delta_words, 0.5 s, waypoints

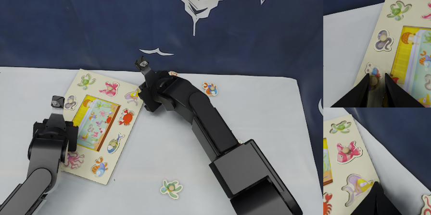R -56 726 451, -56 66 51, 67 0 74, 0. L -269 725 336, -15 69 71, 97 23 -1, 24. Camera 747, 0 88 47, 100 0 0

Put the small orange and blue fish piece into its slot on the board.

R down 3 near 1 tipnear 1 cw 1 tipright 1 L left 2 up 13 near 9 tipaway 0 open 2
